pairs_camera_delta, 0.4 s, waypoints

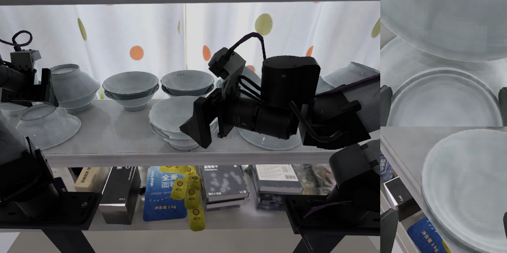R 14 -24 452, -80 -24 55, 58 -57 59, 86. L -477 -77 652, 6 12 99, 100 0 -6, 86. Camera 408, -1 -81 -59

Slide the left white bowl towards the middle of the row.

R: position x=-20 y=+9 z=-8 rotation rx=+11.2 ry=-0.1 rz=-7.6 grip=+1 | L: position x=-1 y=+16 z=+10 rotation rx=-0.4 ry=-3.2 rz=-1.6 grip=+1
